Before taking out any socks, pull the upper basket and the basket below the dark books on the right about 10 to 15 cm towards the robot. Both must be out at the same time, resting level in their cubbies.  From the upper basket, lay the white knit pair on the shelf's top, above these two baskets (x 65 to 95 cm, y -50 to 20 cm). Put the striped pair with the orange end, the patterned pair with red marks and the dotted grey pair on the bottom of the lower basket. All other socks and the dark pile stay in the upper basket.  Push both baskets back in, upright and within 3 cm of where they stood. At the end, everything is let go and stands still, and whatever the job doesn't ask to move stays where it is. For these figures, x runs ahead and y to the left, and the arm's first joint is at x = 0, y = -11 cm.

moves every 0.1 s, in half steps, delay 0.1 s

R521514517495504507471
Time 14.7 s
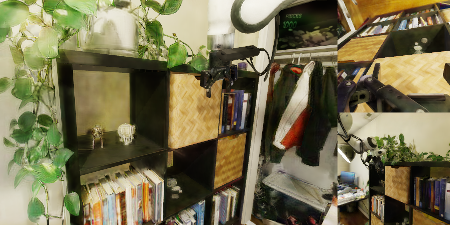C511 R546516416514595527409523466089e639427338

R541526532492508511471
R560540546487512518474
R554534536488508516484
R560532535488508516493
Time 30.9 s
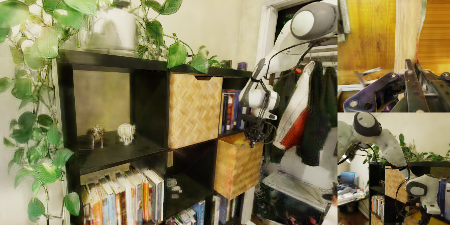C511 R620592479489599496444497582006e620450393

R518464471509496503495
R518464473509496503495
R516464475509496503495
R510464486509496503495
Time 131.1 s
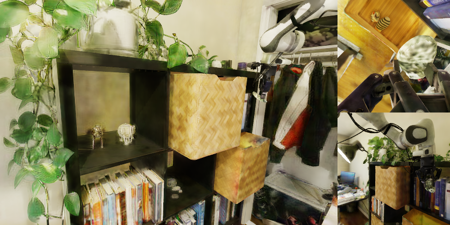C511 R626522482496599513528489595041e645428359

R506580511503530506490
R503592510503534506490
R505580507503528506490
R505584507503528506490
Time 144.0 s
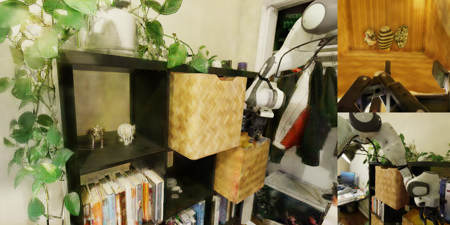C511 R626588488494599510581499558063e629447394

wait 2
R497464478505500517500
R493426456511500533500
R501424427517502544500
R514430403523500547500
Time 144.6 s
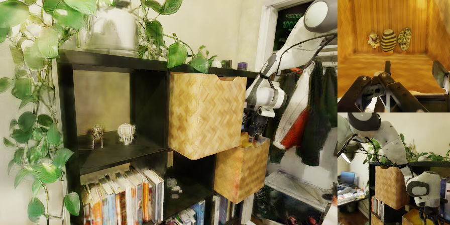C511 R625585488486598511582505557063e632445392

R524454389524500541500
R531476386527502534500
R531502400528502524500
R530520415529502516500
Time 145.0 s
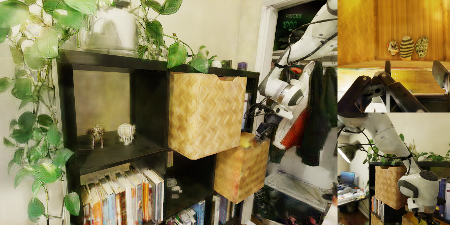C511 R627580476462590521580520556063e641438384

R525538438531502505500
R519552455530502497500
R517564467529502492500
R518578473528502488500
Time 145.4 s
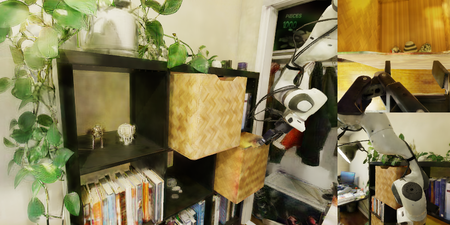C511 R628584469455582535579518558063e643438384

R521592477528504488500
R520602483530504487500
R505596507527502490500
R494588529521502489500
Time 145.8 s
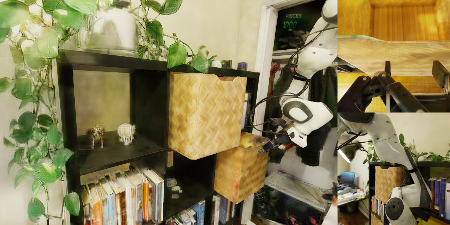C511 R627595467458576549581508558063e643443391

R491564532511502490500
R488542526505500491500
R492526515501500492500
R496514513501502492500
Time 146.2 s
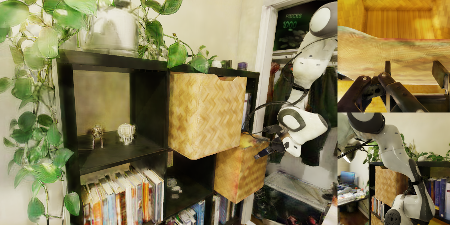C511 R625603472458573554581503559063e641450399

R492510515499502492500
R489510520499502492500
R482510527499502492500
R475512532497502492500
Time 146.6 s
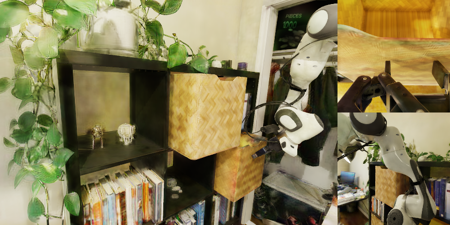C511 R623603476458572555581501559063e640451400

R471514535495504493500
R467514537495504495500
R467516537493504495500
R467518537493504495500
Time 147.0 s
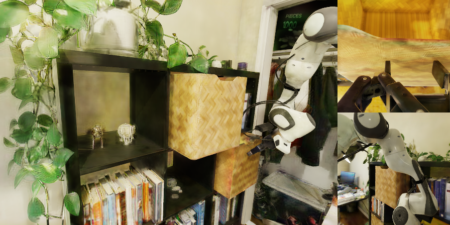C511 R619603482458572556580500560063e638453402

R467518537493504495500
R467518537493504495500
R467518537493504495500
R467520535491504495500
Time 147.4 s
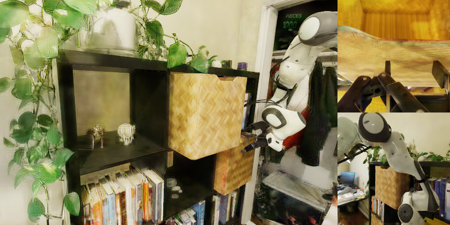C511 R615602489458571556580500560063e636455404

R467520535491504493500
R467520537491502493500
R467520537493502495500
R467520537493502495500
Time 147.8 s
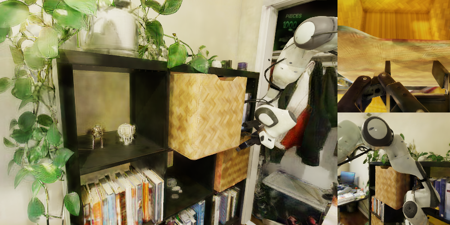C511 R610602496459572556580500559063e633459406

R471520533493502495500
R474520528493502493500
R481520521493504493500
R484518515493504495500e498524516
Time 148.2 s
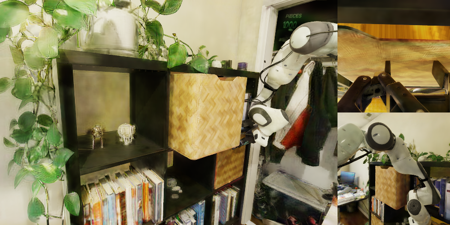C511 R605603503458572556580500560063e631462408

R505510479493504495500e508498501
R526500447495502497500
R545492420
R544490418
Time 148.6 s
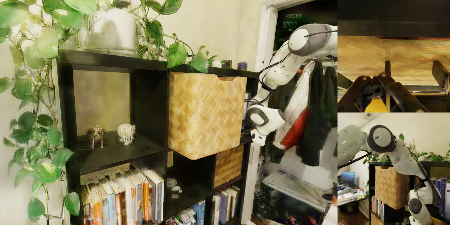C511 R603603505459572556581500559063e631464409

R542470405500502498500
R541456397
R541446385502500500500
R535452400
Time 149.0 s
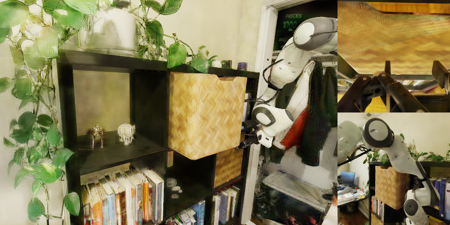C511 R608602496459573555581500559063e633458406

R531432386
R525414371502502498500
R513392356
R508410379
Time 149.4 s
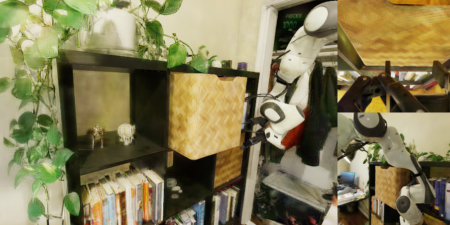C511 R611594485459572556581501559063e636449397

R501400374501500494500
R498396369501500492500
R496390355499500490500
R502414378499502490500
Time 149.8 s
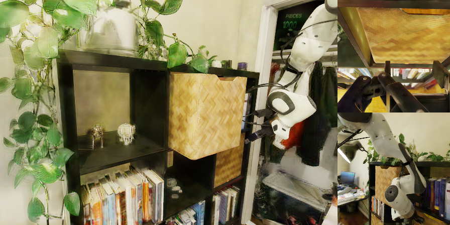C511 R610580473458571557581500559063e637438383

R493412374497502494500
R486410369494504499500
R466410357488504504500
R449406352487504508500
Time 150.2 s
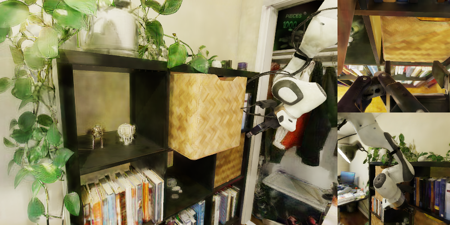C511 R605567461458571556580501560063e639430365

R445420365485502510500
R451436380487502510500
R460452397487504510500
R484474420489504506500
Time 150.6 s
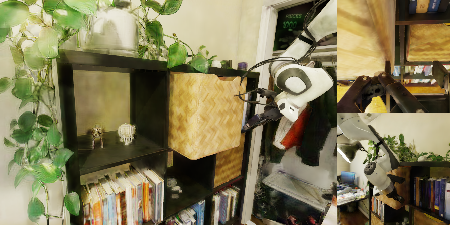C511 R592554446451570552579511560063e642427346

R483480428489504506500
R475482429487504506500
R465480426487504508500
R478484437490504503500
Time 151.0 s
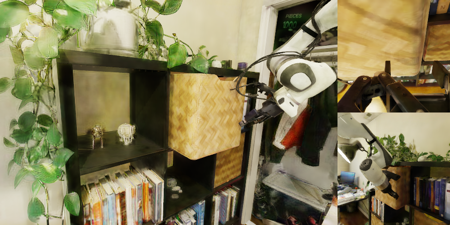C511 R584550439446569549578520559063e645427339

R479482439491504505500
R476480437489504508500
R467478430487504510500
R481484442491504505500
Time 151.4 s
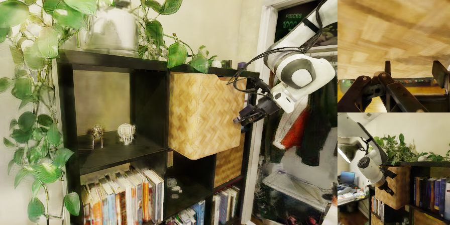C511 R573546431440567544576530558063e649427336

R481484442491504505500
R479482442491506505500
R473482439489506508500
R479484444491506505500e532504483
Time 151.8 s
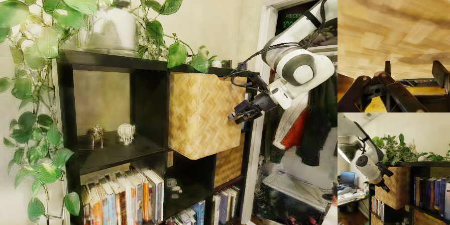C511 R564541424434564540573539557063e651427334

R483488466492508503500
R488492486494508501500
R492496501496508501500
R495502507496508499500
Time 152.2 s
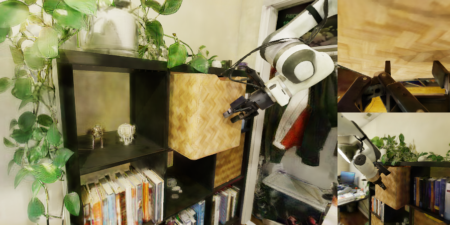C511 R557538419431562537570545556063e653427333

R497508507495508497500
R501514504495508495500
R503518506495508495500
R504516512497506494500
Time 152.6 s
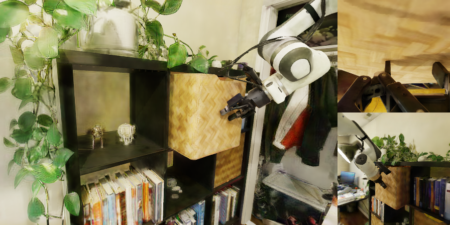C511 R554536420430561537569546555063e652427334

R500514516497506494500
R499514520499506494500
R499512520499506494500
R501512520499506494500
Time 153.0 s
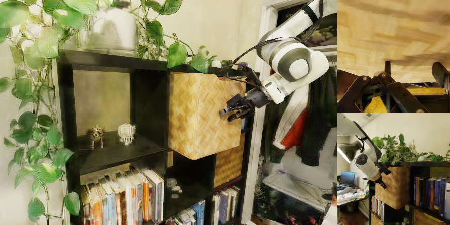C511 R554537420430561537570547554063e651427335

R503510518499506494500
R503510518499506496500
R505510517499504496500
R504508516499504496500
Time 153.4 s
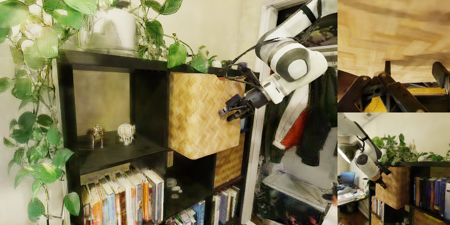C511 R554537421430562537570547554063e651427336

R504508516499504496500
R504508516499504496500
R504508516499504496500
R504508516499504496500
R504508516499504496500
R504508516499504496500
R504508516499504496500
R496502517499504496500
R487496518499504496500
R485494522501504496500
R484494527
R484496529
R486498528
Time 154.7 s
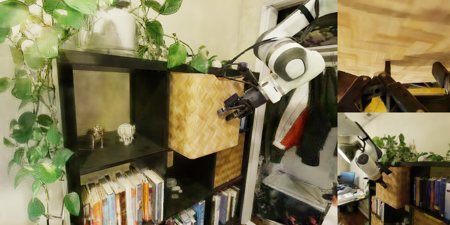C511 R552537422430562537570547553063e650427337

R488498528501502494500
R490500528
R490500530
R490502530
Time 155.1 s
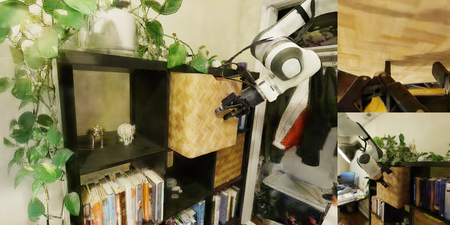C511 R550536423430562537570547554063e648427338

R492502529501500496500
R492504529
R493504531
R493504531
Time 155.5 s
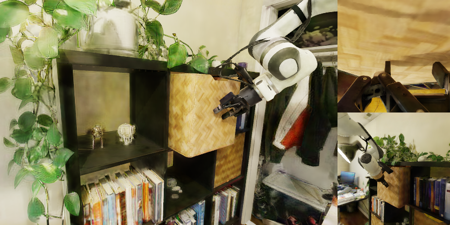C511 R549536425430562536570547554063e647427340

R491504532
R490506530
R490506530
R490506530
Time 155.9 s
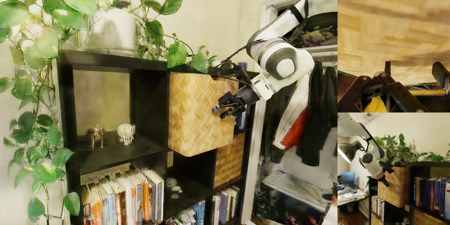C511 R548536427430562536570547554063e646427341

R491506532
R491506532
R491508532
R491508532
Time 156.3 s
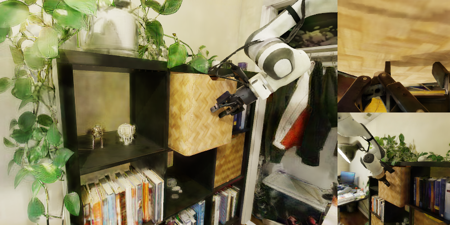C511 R547535428430562536570547554063e645427342

R491508532
R491508532
R491508532
R491508532
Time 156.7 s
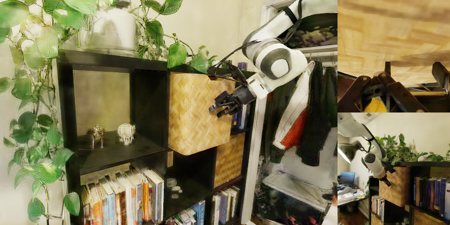C511 R545535430430562536570547554063e643427344

R491508532
R491508532
R491508532
R491510532
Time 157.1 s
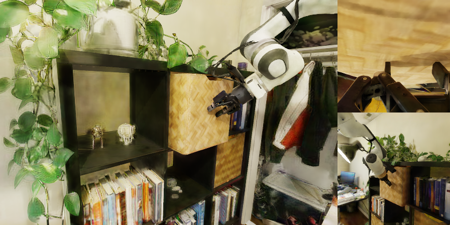C511 R544535431430562536570547554063e642427345

R491508532
R491508534
R491508534
R491508534
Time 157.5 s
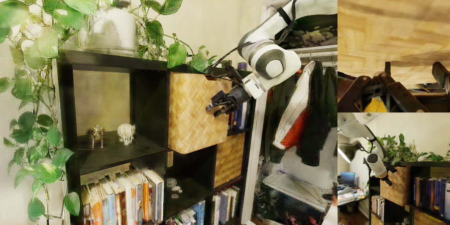C511 R543535433430562536570547555063e641427346

R491508534
R491510534
R493510535
R493510535
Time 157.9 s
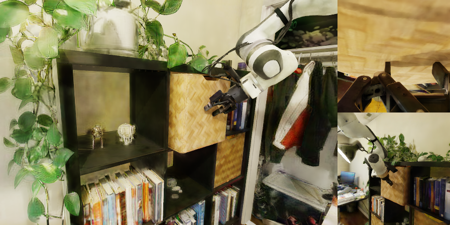C511 R541535435430562536569547555063e639427348

R493510535
R493510535
R493510535
R493508535
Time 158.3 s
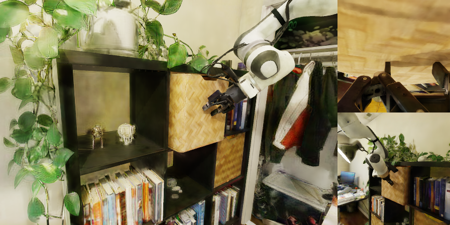C511 R540535436430562536569547555063e638427349

R493508535
R493510535
R493510535501504496500
R494510537501504496500
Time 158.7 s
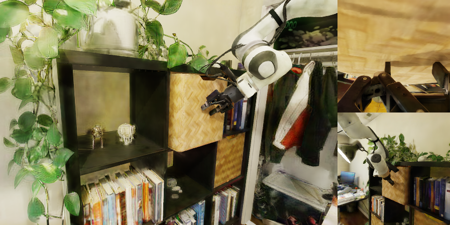C511 R539535438430562536569547555063e637427350

R494510537501504496500
R494510537501504496500
R494510537501504496500
R494510537501504496500
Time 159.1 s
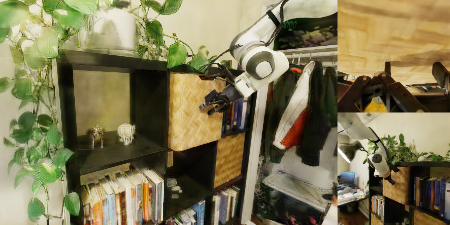C511 R537535439430562536569547555063e636428352

R496510537499504496500
R496510537499504496500
R496510539501504496500
R496510539501504496500
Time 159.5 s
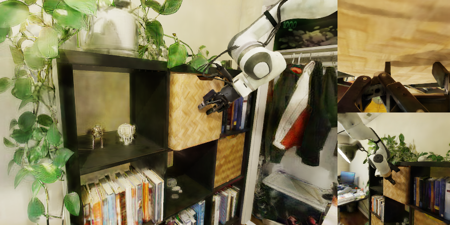C511 R536535441430562536569547555063e634428353

R496510539501504496500
R496510539501504496500
R496510539501504496500
R496510539501504496500
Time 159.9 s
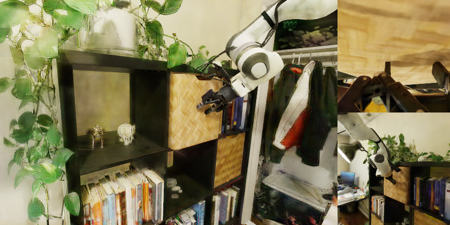C511 R535535443430562536569547555063e633428354

R496510539501504496500
R494508539501504496500
R514508512501504496500
R534508487501504496500
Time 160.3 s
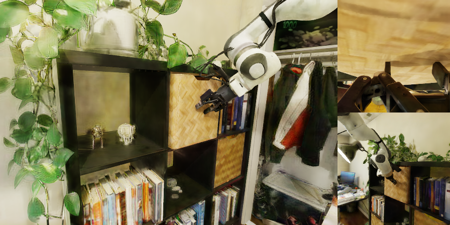C511 R533535444430562536569547555063e632429355

R548508466501504496500
R558508453501504496500
R564506444
R564504440
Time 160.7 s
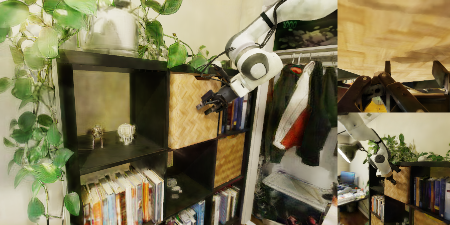C511 R535536443430562536570547554063e633428354

R558502443
R553504448
R548504454
R544506459
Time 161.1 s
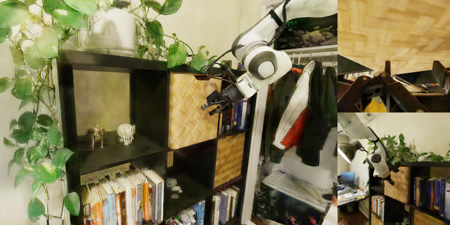C511 R539535437430562536570547554063e637427350

R543508461
R543508463
R543508463501502496500
R540508468501502496500
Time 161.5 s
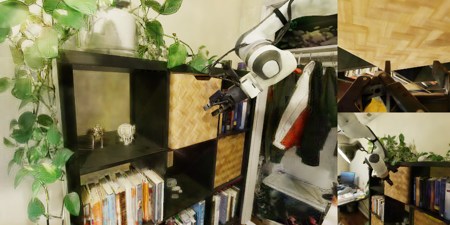C511 R541535435430562536570547554063e639427348

R534506473
R531506477
R529508479
R529508479501502496500
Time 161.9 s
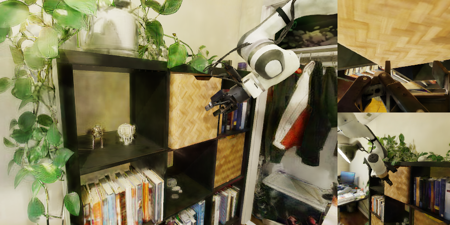C511 R542535434430562536570547554063e641427347

R529510479501502496500
R526506482503502495500
R519502489
R511500494
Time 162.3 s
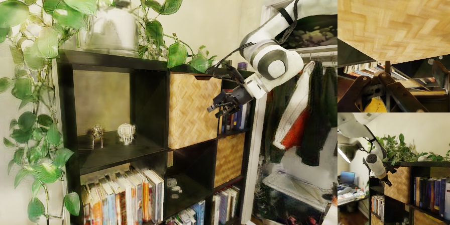C511 R545536431431562536570547554063e642427345

R506498501
R503500504
R501502506
R499504506
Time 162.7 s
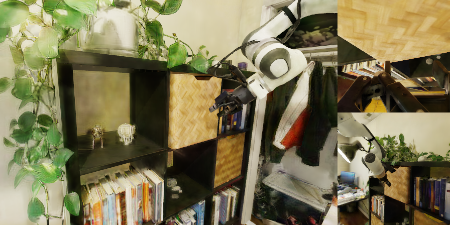C511 R546535430431563537571545554063e643427344

R499504504
R499504504
R499504504
R497504505
R497502505
R496502503
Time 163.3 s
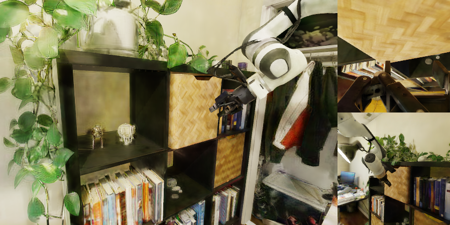C511 R546536431432563537571545554063e643427344

R496502503
R496502503
R496502503
R496500503
R496498503
R496498503
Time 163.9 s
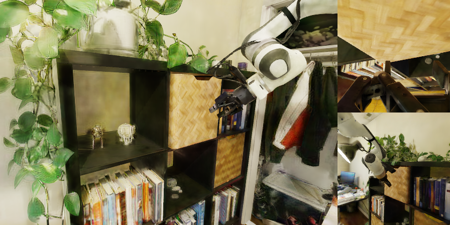C511 R546536431432563537571545554063e643427344

hold
hold
hold
hold
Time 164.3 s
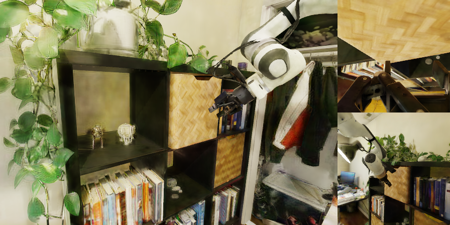C511 R546536431432563537571545554063e643427345

hold
hold
hold
hold
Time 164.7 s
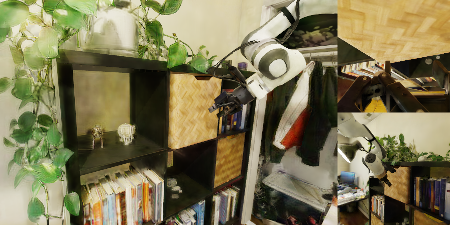C511 R546536431432563537571545554063e643427345

done
